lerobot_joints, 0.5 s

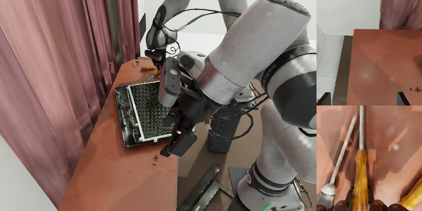R joints 1 26 -28 -138 35 157 -114, 397 -554 15, -1 3 -100, 83 -56 -3, 23. L joints 9 -64 4 -163 -1 128 12, 351 368 413, 49 2 -87, 0 -100 -3, 89. Camera 349 691 811, 4 -74 -67, -100 -5 0
{"right_j1.pos": 1.3, "right_j2.pos": 26.4, "right_j3.pos": -28.5, "right_j4.pos": -138.5, "right_j5.pos": 34.8, "right_j6.pos": 156.7, "right_j7.pos": -114.1, "right_grip.pos": 26, "left_j1.pos": 9.0, "left_j2.pos": -63.7, "left_j3.pos": 3.5, "left_j4.pos": -162.6, "left_j5.pos": -1.5, "left_j6.pos": 128.1, "left_j7.pos": 11.8, "left_grip.pos": 100}

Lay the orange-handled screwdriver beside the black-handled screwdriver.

{"right_j1.pos": 1.3, "right_j2.pos": 26.4, "right_j3.pos": -28.2, "right_j4.pos": -139.0, "right_j5.pos": 34.9, "right_j6.pos": 158.6, "right_j7.pos": -114.2, "right_grip.pos": 0, "left_j1.pos": 9.0, "left_j2.pos": -63.7, "left_j3.pos": 3.5, "left_j4.pos": -162.6, "left_j5.pos": -1.5, "left_j6.pos": 128.1, "left_j7.pos": 11.8, "left_grip.pos": 100}
